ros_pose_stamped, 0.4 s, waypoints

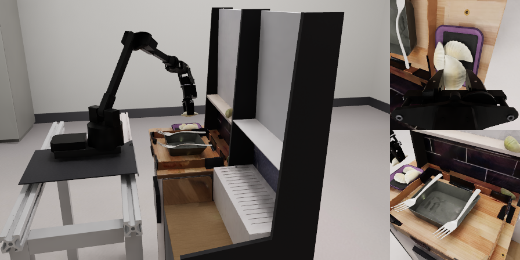R 297 214 66, 4 -42 -91, -7 90 -42, 31. Camera 45 -1062 451, 20 92 -33, 98 -21 0
pose: {position: {x: 0.2971, y: 0.2145, z: 0.0655}, orientation: {x: -0.038, y: 0.976, z: -0.216, w: 0.013}}
gripper: {position: 0.0312}

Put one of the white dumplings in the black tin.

pose: {position: {x: 0.2881, y: 0.1691, z: 0.0743}, orientation: {x: 0.167, y: 0.971, z: -0.172, w: 0.009}}
gripper: {position: 0.0077}
